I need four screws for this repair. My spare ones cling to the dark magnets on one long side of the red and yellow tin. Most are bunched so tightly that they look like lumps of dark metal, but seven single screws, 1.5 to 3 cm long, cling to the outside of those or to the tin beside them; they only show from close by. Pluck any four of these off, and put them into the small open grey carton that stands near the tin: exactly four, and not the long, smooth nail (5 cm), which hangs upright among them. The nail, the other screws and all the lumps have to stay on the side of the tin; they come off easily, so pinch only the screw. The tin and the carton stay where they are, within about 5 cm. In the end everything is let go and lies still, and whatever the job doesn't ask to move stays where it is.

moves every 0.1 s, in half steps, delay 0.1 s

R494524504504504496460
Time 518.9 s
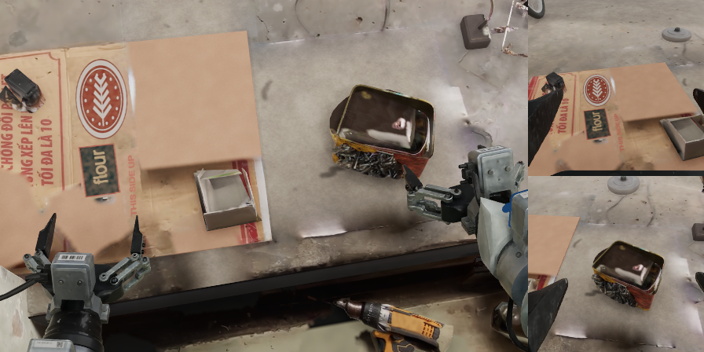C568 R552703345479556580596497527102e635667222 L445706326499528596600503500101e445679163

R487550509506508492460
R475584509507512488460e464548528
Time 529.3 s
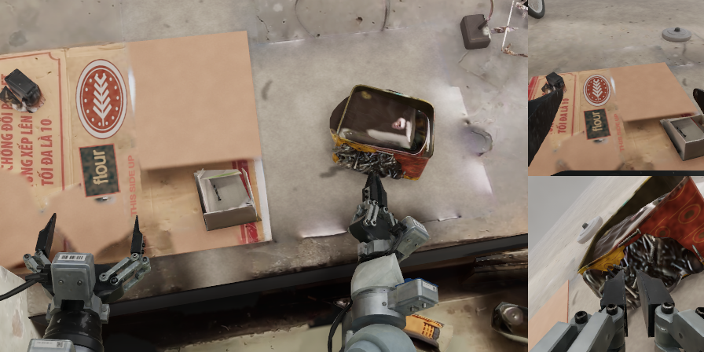C568 R542752358508521598576562481012e596697230 L445706326499528596600503500101e445679163

R516514497e481504483
R506506498
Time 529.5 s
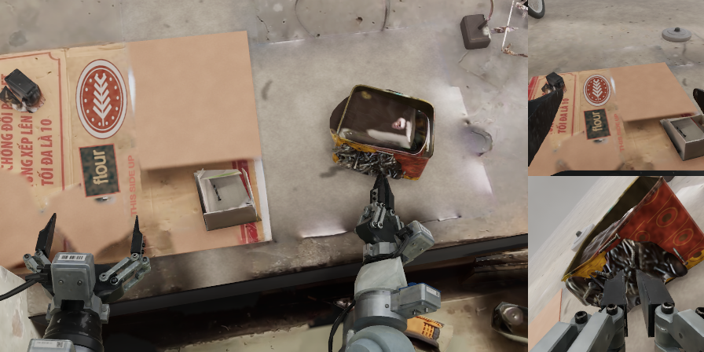C568 R545754358511520597575563479012e592698227 L445706326499528596600503500101e445679163

R502506498
R500504498
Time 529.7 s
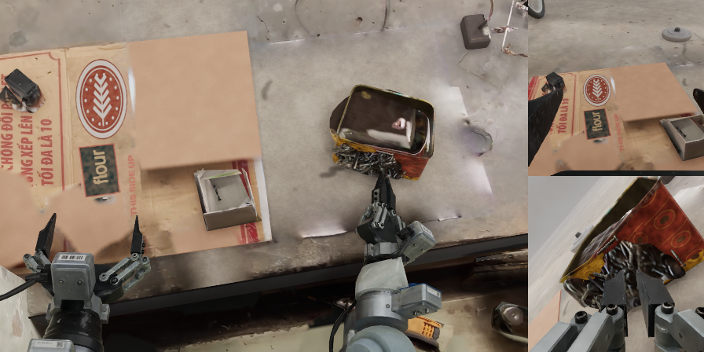C568 R546754358511520597575563479012e592698226 L445706326499528596600503500101e445679163

R500504498
R500504498
hold
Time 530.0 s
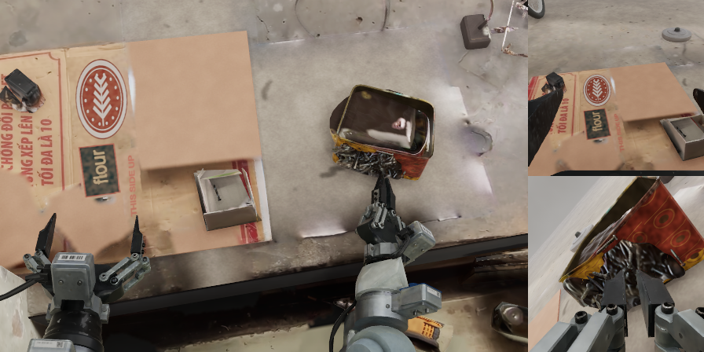C568 R545755358511520597575563479012e592698226 L445706326499528596600503500101e445679163

hold
hold
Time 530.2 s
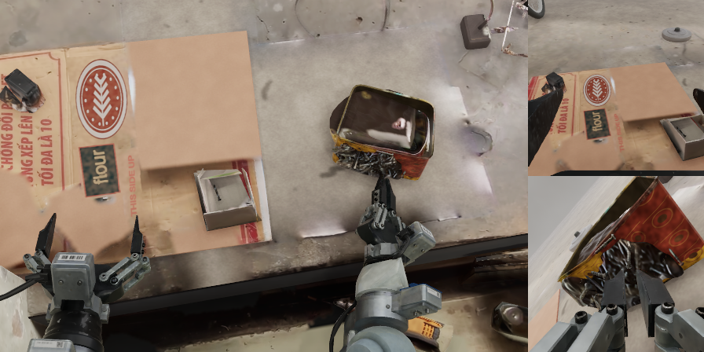C568 R546755358511520597575563479012e591698226 L445706326499528596600503500101e445679163

hold
R502500506
R503500510
R505498516e477504485
R505498518e469506480
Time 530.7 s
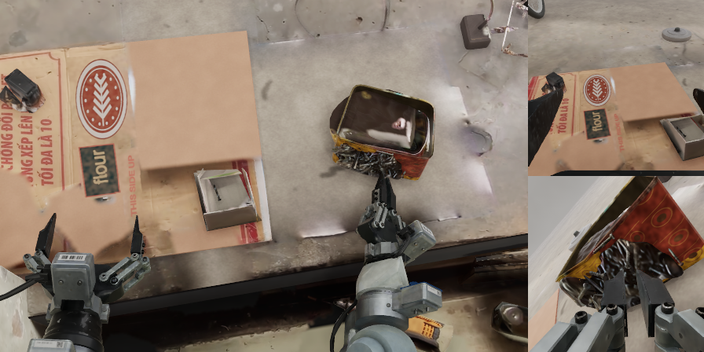C568 R546755359511520597575563478012e591698226 L445706326499528596600503500101e445679163

R509502511
R509502511
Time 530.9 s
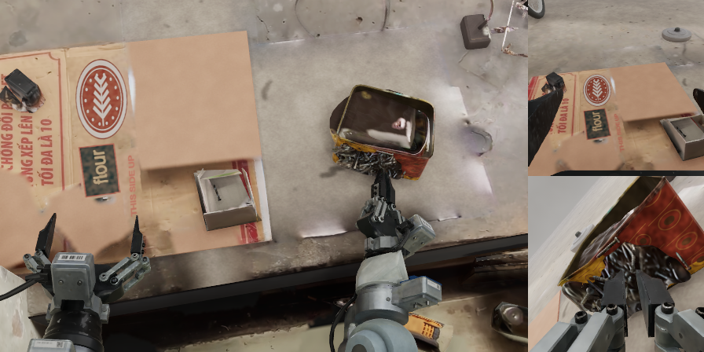C568 R545755361510520597575563479012e588699224 L445706326499528596600503500101e445679163

R505500514
R505498518e482504497
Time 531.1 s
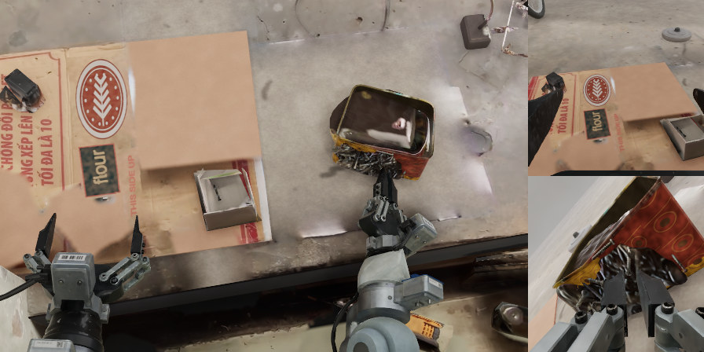C568 R547755362511520597575563479012e587699224 L445706326499528596600503500101e445679163

R505498514e480504493
R508500508
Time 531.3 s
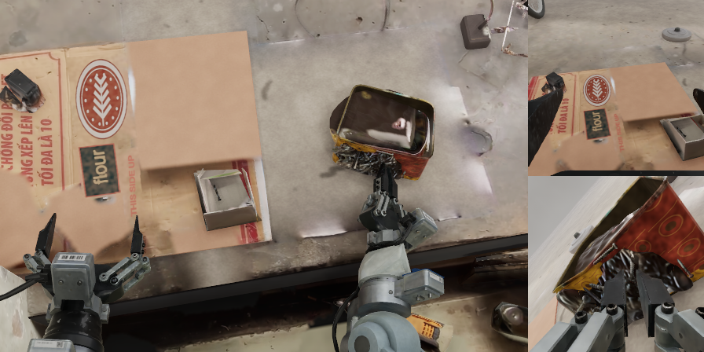C568 R547755363511520597575563479012e586699224 L445706326499528596600503500101e445679163

R508502508
R502500506
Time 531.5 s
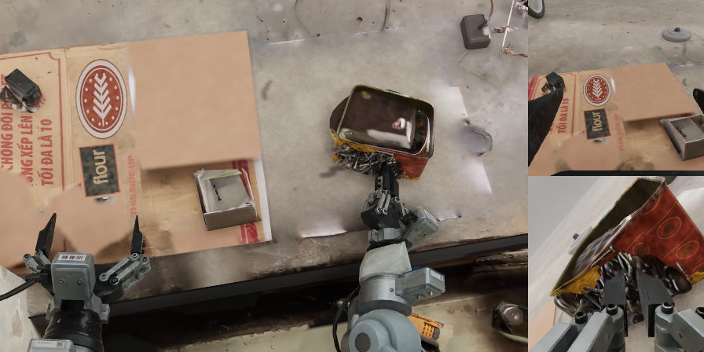C568 R547755364511520597575563479012e585700224 L445706326499528596600503500101e445679163

R502498506
R500498502
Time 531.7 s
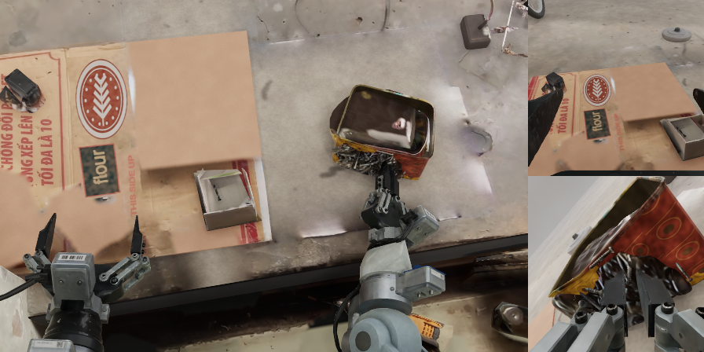C568 R547756364511520597575563478012e585700224 L445706326499528596600503500101e445679163

R500496502
R500496502
R500498502
R500498502
R500496502
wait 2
R500500502500500500489
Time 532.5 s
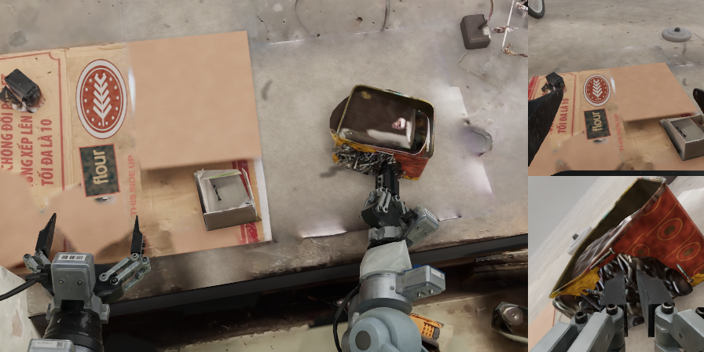C568 R547755365511520597575563478012e585700224 L445706326499528596600503500101e445679163

R500500500500500500489
R500500500500500500494
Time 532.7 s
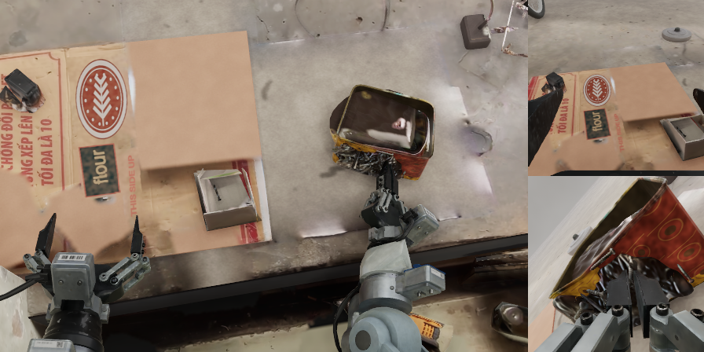C568 R547755365511520597575563479004e585700224 L445706326499528596600503500101e445679163

hold
hold
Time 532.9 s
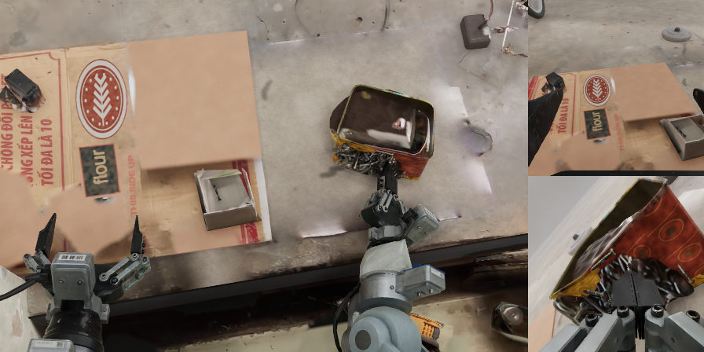C568 R547755365511520597575563479002e585700224 L445706326499528596600503500101e445679163

hold
R495500486
R490500471
R469498454484488501499
